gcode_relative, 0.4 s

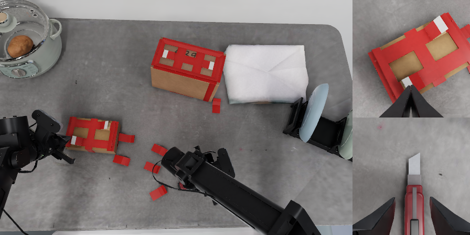R 238 -160 61, 12 -49 -86, -96 -27 1, 38. L 339 280 109, 42 -31 -85, -57 -82 2, 0. Camera 147 2 880, 32 -5 -95, -2 -100 5

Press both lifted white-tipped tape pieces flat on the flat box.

T1 G91 G1 X17.5 Y37.2 Z15.6 A6.9 B-1.4 C0.1 S0.0
